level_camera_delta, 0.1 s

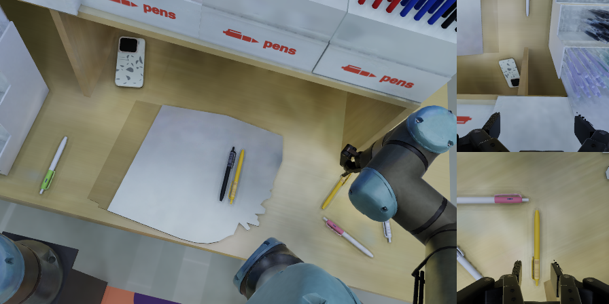R 409 773 276, 6 100 8, -77 0 64, 37. L -276 443 437, 10 88 47, -98 0 21, 87. Camera 866, 14 91 38, 99 -15 0

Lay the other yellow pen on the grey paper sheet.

R499518500500500500499 L500500500500500500501
